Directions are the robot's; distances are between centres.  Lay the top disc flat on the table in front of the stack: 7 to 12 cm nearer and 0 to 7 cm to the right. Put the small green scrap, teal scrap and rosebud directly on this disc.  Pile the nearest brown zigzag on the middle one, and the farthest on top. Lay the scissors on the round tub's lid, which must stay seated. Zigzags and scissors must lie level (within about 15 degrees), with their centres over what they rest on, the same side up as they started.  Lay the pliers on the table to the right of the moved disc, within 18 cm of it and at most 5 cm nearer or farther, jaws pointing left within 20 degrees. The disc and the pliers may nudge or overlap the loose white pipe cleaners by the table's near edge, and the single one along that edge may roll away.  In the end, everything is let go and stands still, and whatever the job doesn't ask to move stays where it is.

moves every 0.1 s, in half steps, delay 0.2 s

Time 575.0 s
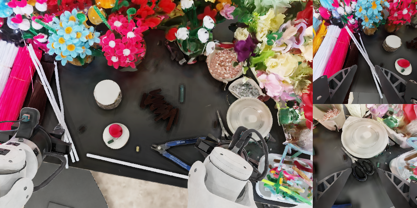C575 R544764292521590539587500451067e532661204 L445748303510584554598500482045e402647218

R498508502500500500481
R498502502500500500481
R498500500500500500490
R498500500500500500493
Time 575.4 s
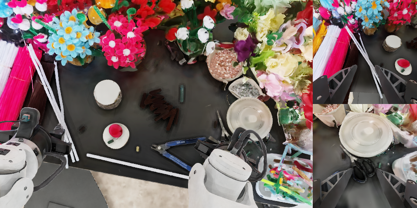C575 R544766292521590538588500452058e534661205 L445748303510584554598500482045e402647218

R498500500500500500493
R498500498500500500493
R493492495
R489484491
R485478488
R483476488
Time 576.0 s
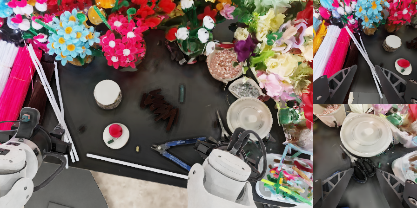C575 R543764292522590538588499452056e533661204 L445748303510584554598500482045e402647218

R485474490
R487472491
R491484495
R496496498
